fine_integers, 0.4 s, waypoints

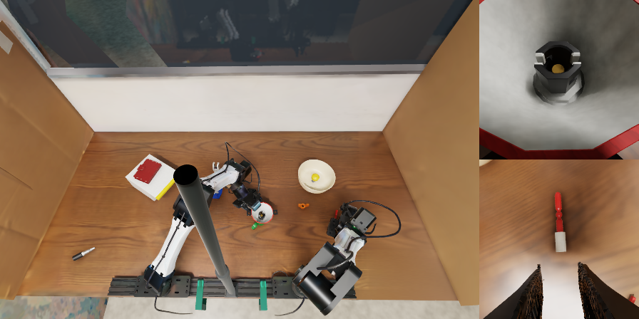R 213 -423 65, 43 -16 -89, -36 -93 -1, 35. L 285 -94 40, -53 -55 -65, -71 70 0, 14. Camera -91 -44 1017, 55 2 -83, 1 -100 -1
21301,-42253,6547,29281,-5408,7110,3526,28496,-9412,4049,8941,-21272,4156,1415

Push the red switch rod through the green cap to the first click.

23704,-43347,2352,29248,-5222,7291,3510,28471,-9421,4057,8960,-21228,4144,1430
